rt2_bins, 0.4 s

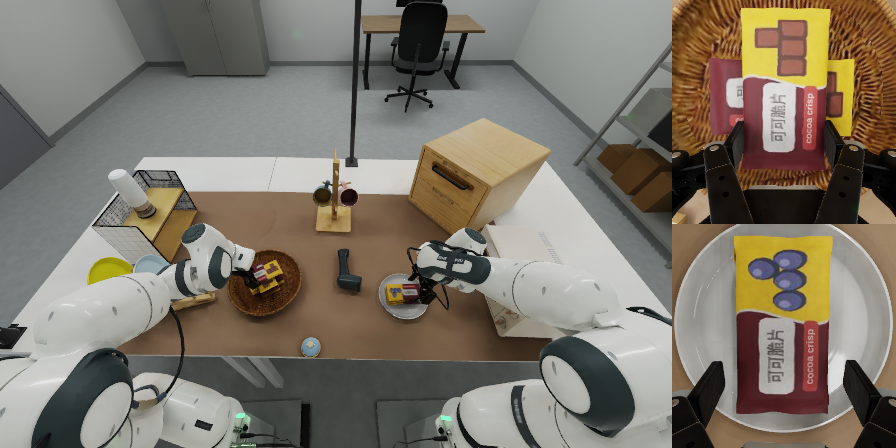R 389 -259 32, -3 33 -94, 100 4 -1, 87. L 417 326 82, 15 -22 -96, -84 -54 -1, 66. Camera -81 17 964, 65 1 -76, 1 -100 -1

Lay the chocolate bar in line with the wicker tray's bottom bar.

0 129 128 128 128 128 128 0 128 130 125 128 128 128 178
